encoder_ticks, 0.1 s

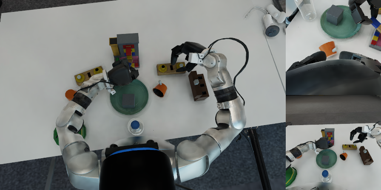R joints -42 -65 29 10 10 9 42, 331 -171 161, -30 62 -73, 91 41 -2, 22, tips -23 66 121, -22 102 122, -53 48 55. L joints -47 34 -55 27 96 -15 46, 386 22 81, 69 -19 -70, -26 -96 1, 20, tips 23 67 121, 28 104 118, 58 47 55. Camera 61 -17 725, 29 -3 -96, -10 -100 0
1570,1313,2378,2159,2163,2153,2527,22,-23,66,121,-22,102,122,-53,48,55,1516,2430,1422,2351,3140,1873,2566,20,23,67,121,28,104,118,58,47,55

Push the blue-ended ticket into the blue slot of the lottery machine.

1570,1313,2378,2160,2163,2153,2527,30,-23,66,121,-22,102,121,-53,48,55,1507,2419,1421,2375,3143,1875,2578,0,23,67,121,28,104,118,58,47,55
